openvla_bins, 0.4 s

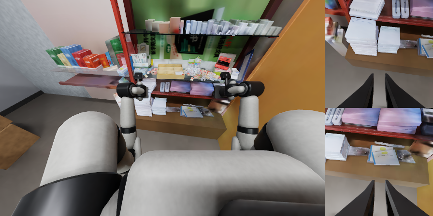R 347 -100 599, 1 -11 99, 100 0 -1, 15. L -130 -98 602, 0 -11 99, 100 0 0, 15. Base. Camera 512, 0 -69 -72

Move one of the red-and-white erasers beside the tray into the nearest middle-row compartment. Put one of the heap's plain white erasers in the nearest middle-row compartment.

128 128 128 128 128 128 44 128 128 128 128 128 128 46 143 131 126
